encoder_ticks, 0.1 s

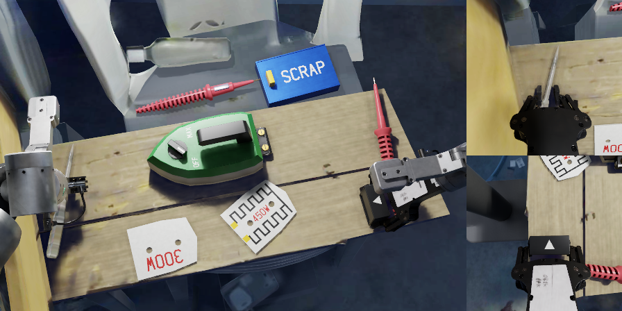R joints 54 72 -82 -97 29 4 54, 339 -221 81, 0 60 -80, 100 1 0, 56. L joints -75 51 97 -90 -125 42 48, 483 273 82, 30 4 -95, -9 -99 -7, 22. Camera 124 68 1119, 32 -7 -95, -22 -97 0
2663,2865,1112,946,2379,2095,2662,56,1196,2634,3146,1020,626,2531,2590,22

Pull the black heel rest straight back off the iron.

2663,2865,1112,946,2379,2095,2662,15,1201,2631,3149,1025,631,2530,2585,21
